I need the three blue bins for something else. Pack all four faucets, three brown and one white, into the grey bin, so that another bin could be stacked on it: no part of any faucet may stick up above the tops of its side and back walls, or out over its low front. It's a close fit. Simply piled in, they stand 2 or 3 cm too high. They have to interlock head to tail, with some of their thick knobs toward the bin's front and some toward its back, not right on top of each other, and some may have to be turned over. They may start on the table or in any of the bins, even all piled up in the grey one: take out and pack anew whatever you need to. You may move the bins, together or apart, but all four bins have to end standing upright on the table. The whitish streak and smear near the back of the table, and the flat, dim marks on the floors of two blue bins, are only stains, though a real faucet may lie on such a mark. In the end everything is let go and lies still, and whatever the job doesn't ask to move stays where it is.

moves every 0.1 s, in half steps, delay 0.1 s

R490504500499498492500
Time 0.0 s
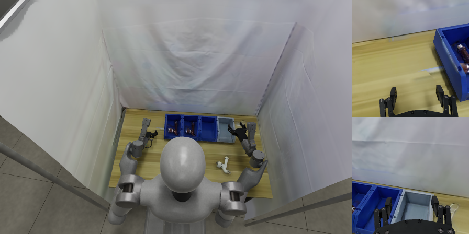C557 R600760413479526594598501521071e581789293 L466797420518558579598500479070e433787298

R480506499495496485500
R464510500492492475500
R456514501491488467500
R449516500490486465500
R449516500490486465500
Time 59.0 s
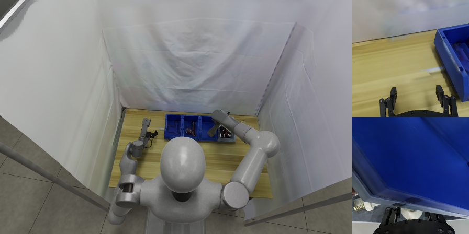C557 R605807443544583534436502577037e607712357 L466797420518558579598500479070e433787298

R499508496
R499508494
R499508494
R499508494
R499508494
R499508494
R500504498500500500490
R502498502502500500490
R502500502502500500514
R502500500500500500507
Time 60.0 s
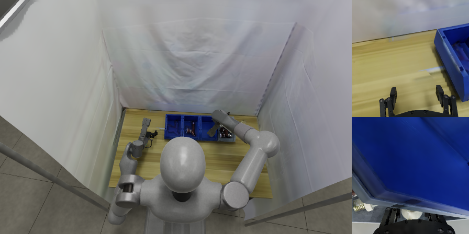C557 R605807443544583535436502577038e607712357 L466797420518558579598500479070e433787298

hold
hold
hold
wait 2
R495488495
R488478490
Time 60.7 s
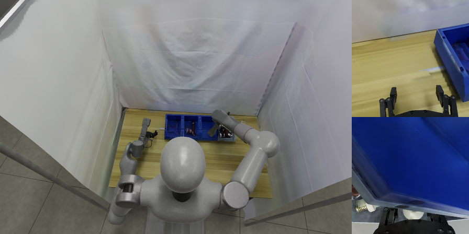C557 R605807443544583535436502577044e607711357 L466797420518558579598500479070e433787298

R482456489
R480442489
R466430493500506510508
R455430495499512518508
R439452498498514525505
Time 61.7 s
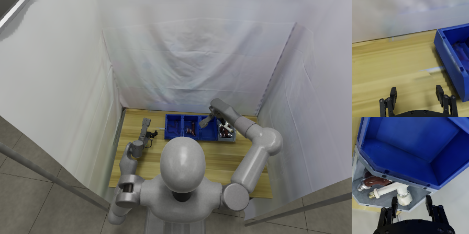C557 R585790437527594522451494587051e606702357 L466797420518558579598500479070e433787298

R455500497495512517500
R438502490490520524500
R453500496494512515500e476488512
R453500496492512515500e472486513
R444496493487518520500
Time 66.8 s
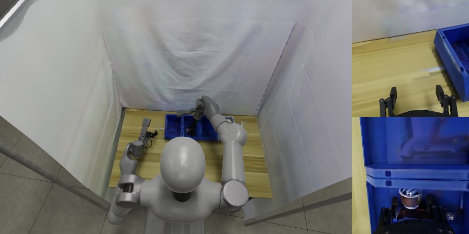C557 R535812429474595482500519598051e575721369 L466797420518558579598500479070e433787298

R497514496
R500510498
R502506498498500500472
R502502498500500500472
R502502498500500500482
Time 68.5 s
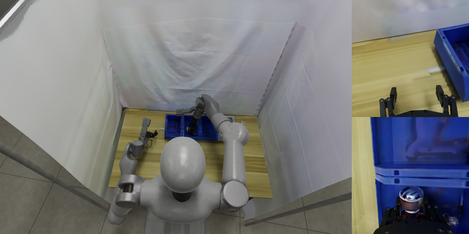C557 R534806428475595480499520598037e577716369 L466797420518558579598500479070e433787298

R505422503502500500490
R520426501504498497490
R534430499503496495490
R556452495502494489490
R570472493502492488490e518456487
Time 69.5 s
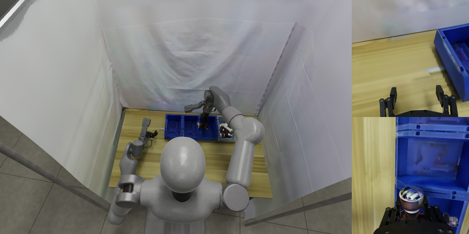C557 R554786425488598482492517598037e586697364 L466797420518558579598500479070e433787298

R550492494501496492490
R548492494501494492490
R563494490500492490490
R575494488500492488490
R550494494501496492490
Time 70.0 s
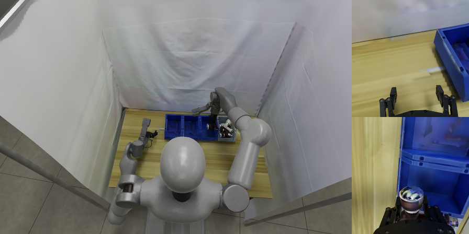C557 R570786422499598482487517598037e591694361 L466797420518558579598500479070e433787298

R550494494501496492490
R565496491500492488490
R571496490500492488490e532498485
R547494492501494492490e526502488
R534502495501496496490
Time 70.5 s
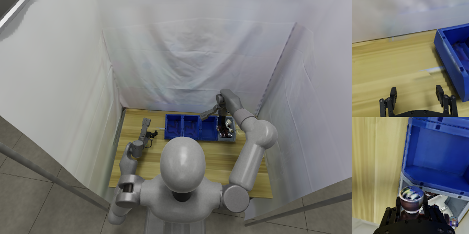C557 R585786420509598483483519597037e596692359 L466797420518558579598500479070e433787298

R532508495501496496490
R534510495499498494490
R528508497e520518497
R522508498499498496490e522520496
R512506498
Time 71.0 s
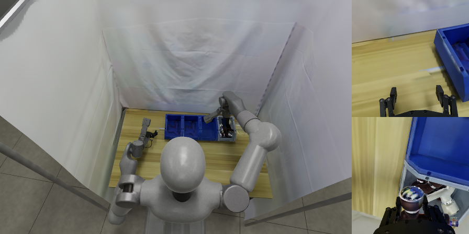C557 R592788419514598483480519596037e600693357 L466797420518558579598500479070e433787298

R506506499
R506508499
R504510501
R504510501
R506510501e512518500
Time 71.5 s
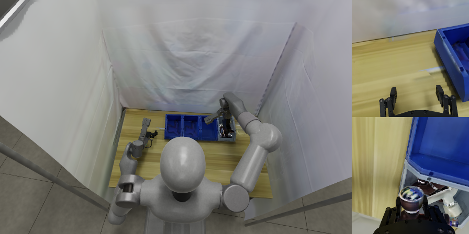C557 R593791418514598483480519596037e602695357 L466797420518558579598500479070e433787298

R504506501e512518498
hold
hold
R504498501
R504498501
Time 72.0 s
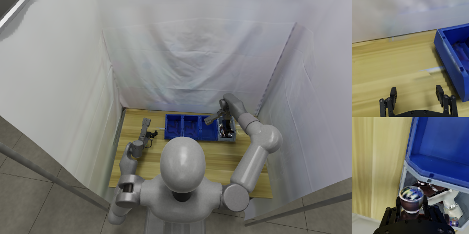C557 R594792418515598483480519596037e603698357 L466797420518558579598500479070e433787298

hold
hold
hold
R502504500500498498490
R502510502
R502512502
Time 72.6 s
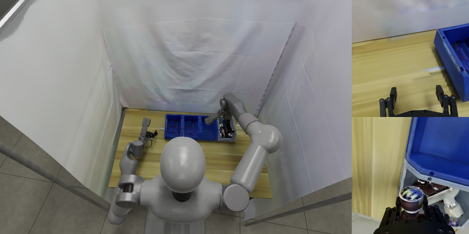C557 R594792418515597483480520596037e603698357 L466797420518558579598500479070e433787298

R502512500
R502512500
R500514500
R500514500e508512499
R500514500e508512499
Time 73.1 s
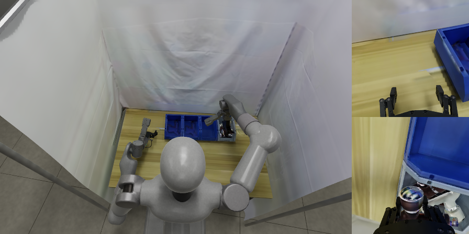C557 R595795418516597483479520596037e603699358 L466797420518558579598500479070e433787298

R498512498
R500512500
R500512502
R500512502
R498512500
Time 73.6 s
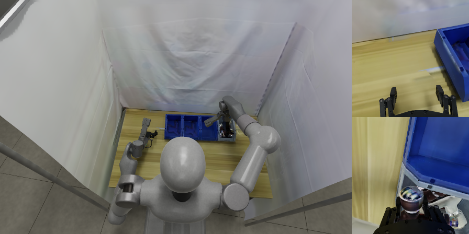C557 R595798418515597483480520596037e603702358 L466797420518558579598500479070e433787298

R498512500
R498512500
R500514500
R500514500
R500512500
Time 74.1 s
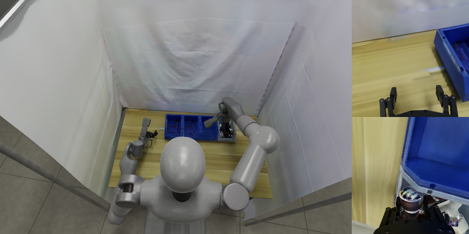C557 R595801418515597483480520596037e603703359 L466797420518558579598500479070e433787298

R498512502
R498512502
R498510500
R498510500
R498512500
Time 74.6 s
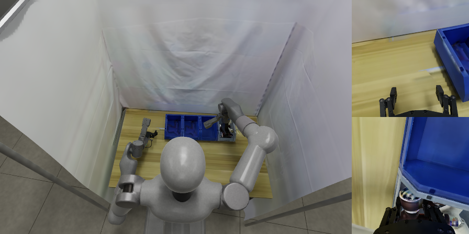C557 R594804418515597483480520596037e603705359 L466797420518558579598500479070e433787298

R498510500e506508499
R498508498
R495510497
R497510496
R499512496
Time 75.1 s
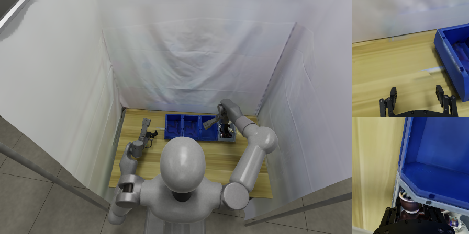C557 R594805418515597483479520596037e603706359 L466797420518558579598500479070e433787298

R499512496
R500500500
hold
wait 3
R500502500500500500514
R500502500500500500506
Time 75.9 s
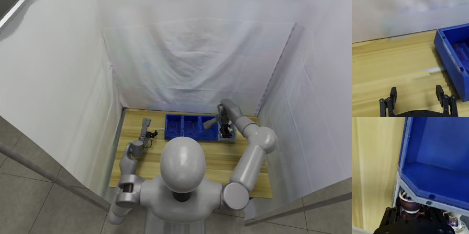C557 R594806418516597483480520596038e603707359 L466797420518558579598500479070e433787298

hold
hold
hold
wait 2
R496486503
R495472505
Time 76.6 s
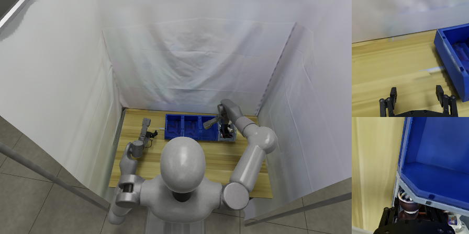C557 R594805418516597483480520596043e603706359 L466797420518558579598500479070e433787298

R493448507
R493434509
R525436518509504509500
R561444525517508518500
R577464524518510521500
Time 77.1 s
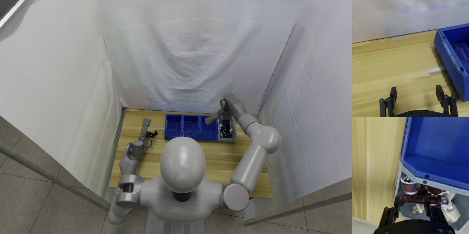C557 R596794421511598486480516597043e605701357 L466797420518558579598500479070e433787298

R569478523517510519500
R560488519515510518500
R538492512510506511500
R530494509508504509500
R528492512508504509500
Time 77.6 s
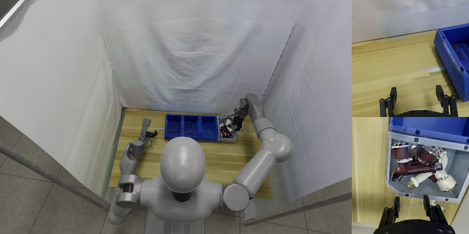C557 R610790425496600498484502599043e615702349 L466797420518558579598500479070e433787298

R534492511508506509500
R526494510505504507500
R521496507505504505500
R513496504
R513496504503502504500
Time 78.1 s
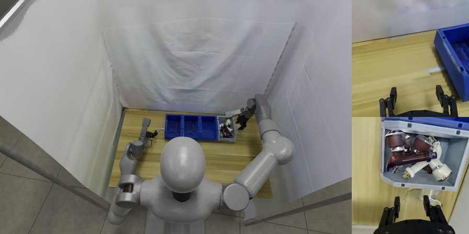C557 R616789427490599503487496599043e617704348 L466797420518558579598500479070e433787298

R511496504503500506500
R515496504503502504500
R515496504503502504500
R511496504503502504500
R508496501
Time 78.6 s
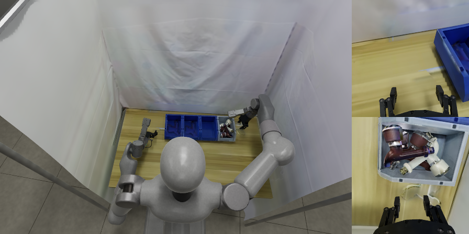C557 R619788428487599505488494599043e618705347 L466797420518558579598500479070e433787298

R504496499
R502496502
R500496502
hold
hold
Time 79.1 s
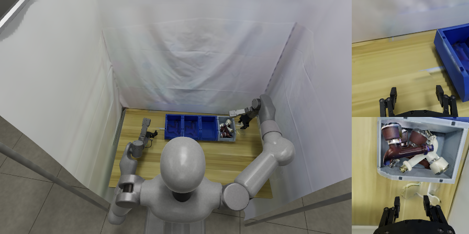C557 R620788428486599505489493599043e618705347 L466797420518558579598500479070e433787298

hold
hold
hold
hold
hold
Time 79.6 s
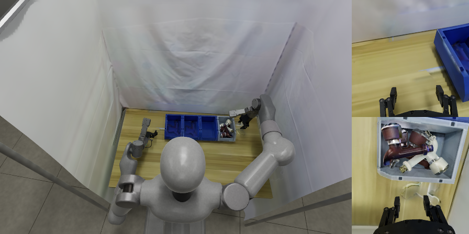C557 R620788428486599505489493599043e618705347 L466797420518558579598500479070e433787298

hold
hold
hold
hold
hold
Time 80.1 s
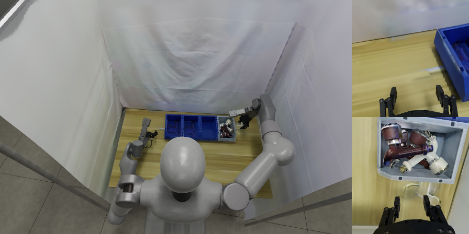C557 R620788428486599505489493599042e618705347 L466797420518558579598500479070e433787298

done
